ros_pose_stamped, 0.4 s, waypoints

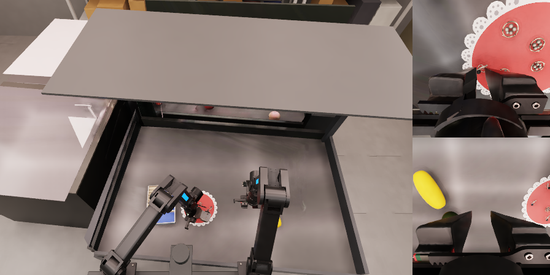R 298 -289 194, -2 0 -100, 1 100 0, 29. L 294 -22 21, -9 -20 -98, 94 -34 -2, 14. Camera -93 -47 1344, 57 -2 -82, -1 -100 2
right_pose: {position: {x: 0.2984, y: -0.2895, z: 0.1945}, orientation: {x: -0.006, y: -1.000, z: 0.000, w: 0.011}}
right_gripper: {position: 0.0294}
left_pose: {position: {x: 0.2942, y: -0.0219, z: 0.0213}, orientation: {x: 0.814, y: 0.571, z: -0.096, w: 0.054}}
left_gripper: {position: 0.0138}

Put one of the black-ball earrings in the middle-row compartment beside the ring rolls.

right_pose: {position: {x: 0.2983, y: -0.2893, z: 0.1944}, orientation: {x: -0.006, y: -1.000, z: 0.000, w: 0.011}}
right_gripper: {position: 0.0305}
left_pose: {position: {x: 0.2989, y: -0.0245, z: 0.0408}, orientation: {x: 0.815, y: 0.570, z: -0.092, w: 0.057}}
left_gripper: {position: 0.0045}
